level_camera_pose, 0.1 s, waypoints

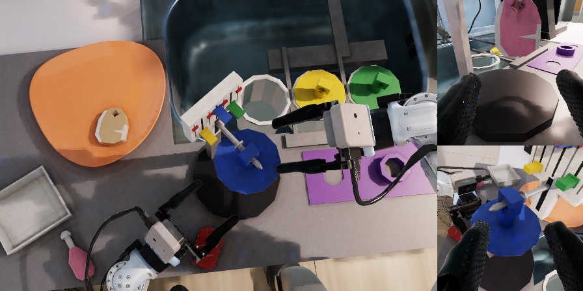R 86 583 157, -93 37 -8, -14 -12 98, 49. L -10 726 101, 74 -4 67, 67 0 -74, 69. Camera 803, 0 97 26, 100 0 0
R522646289407537492486488598049 L497681275574496567567500426069

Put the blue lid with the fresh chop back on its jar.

R521649289408537488487499599050 L498681275574495567567500426070
